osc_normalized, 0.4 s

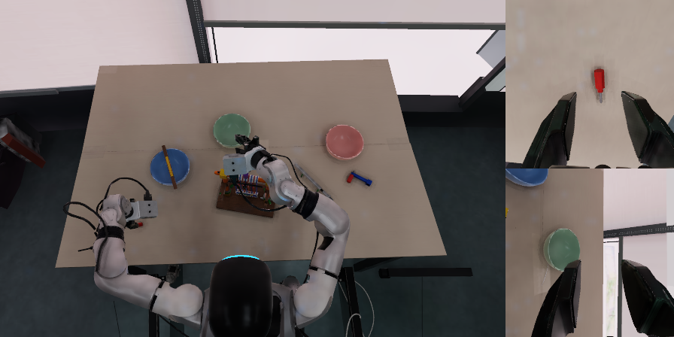R 411 26 273, 68 53 -50, 58 2 81, 33. L 261 350 63, 1 0 -100, -99 -12 -1, 39. Camera -1 -8 1077, 39 -1 -92, -1 -100 0

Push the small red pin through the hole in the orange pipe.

[0.000, 0.000, 0.000, 0.000, 0.000, 0.000, 0.17, -0.014, 0.026, -0.017, -0.008, 0.012, 0.052, 0.02]
